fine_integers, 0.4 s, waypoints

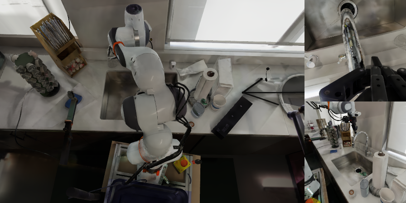R 558 215 366, 15 8 -99, 7 99 9, 0. Camera -188 -7 1278, 43 6 -90, 18 -98 2
55819,21519,36623,1145,29894,1283,0

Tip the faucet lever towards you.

56847,21600,40804,1112,29851,1383,38
